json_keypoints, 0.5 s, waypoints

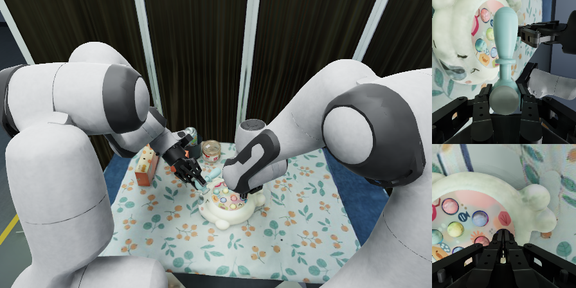R 411 -59 69, 0 -1 -100, -24 -97 1, 2. L 405 105 133, -48 -67 -56, -24 -52 82, 34. Camera -134 37 822, 73 1 -68, 3 -100 1
{"right": {"points": [410.3, -57.7, 188.7, 413.2, -48.8, 68.6, 408.1, -69.8, 68.9]}, "left": {"points": [462.3, 185.3, 200.7, 398.3, 90.7, 155.1, 411.3, 118.5, 110.9]}}

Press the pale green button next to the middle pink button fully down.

{"right": {"points": [409.9, -58.1, 179.8, 412.2, -48.5, 59.7, 407.2, -68.3, 59.8]}, "left": {"points": [443.4, 181.0, 207.9, 392.6, 82.9, 160.0, 394.5, 92.6, 142.4]}}
